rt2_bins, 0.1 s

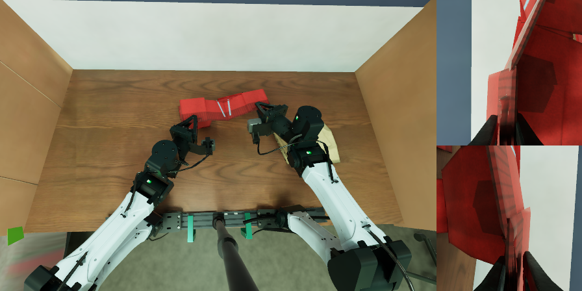R 377 -139 264, 82 46 -34, 34 8 94, 13. L 322 83 276, 92 -36 -16, -17 0 -98, 12. Camera 65 30 785, 32 -4 -95, -3 -100 4

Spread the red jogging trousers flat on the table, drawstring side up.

0 118 126 121 127 135 128 255 119 126 121 127 134 128 255
